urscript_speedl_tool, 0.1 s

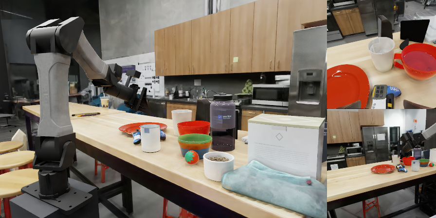R -88 127 891, 78 39 50, 50 10 -86, 74. Camera 263, 0 13 99, 100 3 0

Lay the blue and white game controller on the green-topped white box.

speedl(in_tool([-0.036, -0.012, 0.023, -0.09, 0.04, 0.03]), a=5)
rq_move(0)
